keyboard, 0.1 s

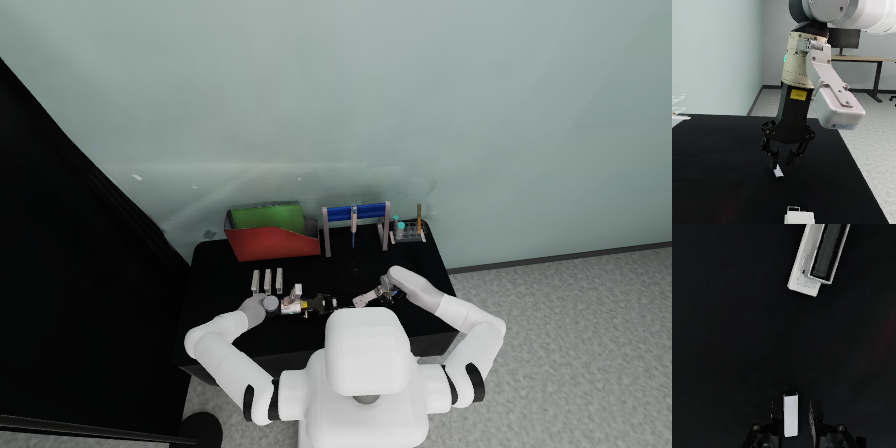R 173 1204 533, -6 99 15, -39 -16 91, 22. L -33 1158 496, 97 18 14, 14 0 -99, 32. Camera 1247, -2 79 62, 100 2 0

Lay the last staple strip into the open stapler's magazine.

R> d3 w3 k1
